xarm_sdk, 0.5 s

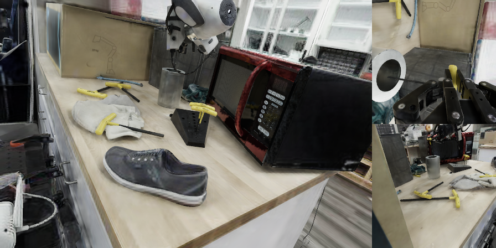R 669 137 271, 14 94 -32, 3 32 95, 14. Camera 147 -654 305, 60 71 -38, 80 -58 18
arm.set_servo_cartesian([668.8, 137.1, 270.7, 108.5, 1.1, 171.7])
arm.set_gripper_position(132)

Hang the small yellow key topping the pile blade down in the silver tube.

arm.set_servo_cartesian([662.8, 128.1, 206.4, 108.8, 0.9, 171.4])
arm.set_gripper_position(4)
